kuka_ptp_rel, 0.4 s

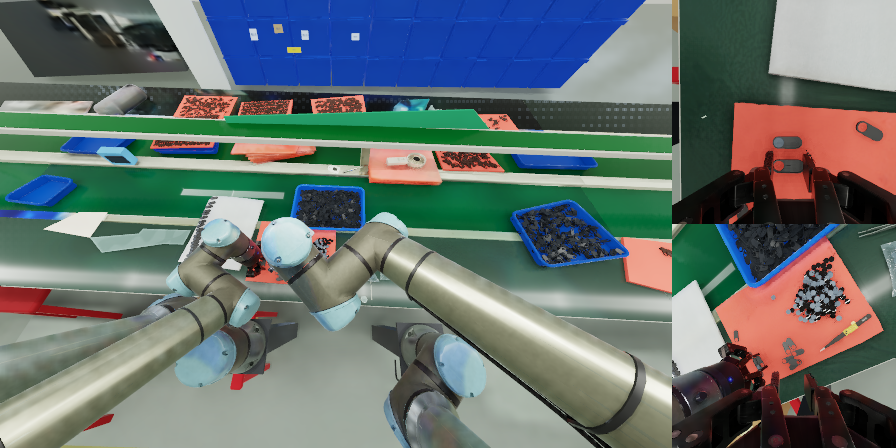R joints 134 -96 120 -132 -84 -101, 236 152 212, 13 28 -95, -52 -80 -30, 30. L joints 58 -106 154 -138 -91 59, 277 287 31, 0 0 -100, 100 0 0, 34. Camera 95 -11 773, 44 1 -90, 2 -100 0

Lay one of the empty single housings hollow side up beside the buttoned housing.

R: PTP_REL {A1 0.01, A2 -0.24, A3 0.27, A4 -0.02, A5 0.00, A6 0.01}
R: GRIP(29.5)
L: PTP_REL {A1 0.01, A2 1.09, A3 0.41, A4 -1.49, A5 0.00, A6 0.00}
L: GRIP(0.1)
